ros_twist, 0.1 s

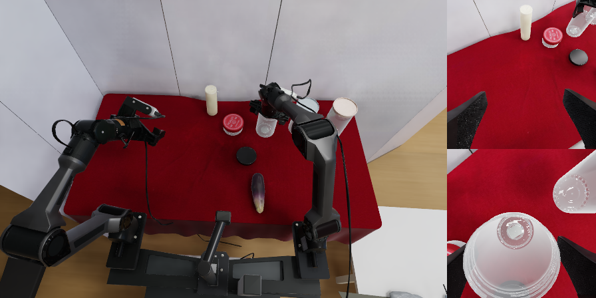R 465 -189 108, 28 -13 -95, -44 -90 0, 98. L 263 230 300, 59 -29 -75, -45 -90 0, 100. Camera -195 -33 976, 50 3 -87, 5 -100 0

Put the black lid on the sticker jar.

right_twist: {linear: {x: -0.023, y: 0.004, z: 0.140}, angular: {x: 0.02, y: -0.01, z: 0.05}}
right_gripper: {position: 0.100}
left_twist: {linear: {x: 0.000, y: 0.000, z: 0.000}, angular: {x: 0.00, y: 0.00, z: 0.00}}
left_gripper: {position: 0.100}
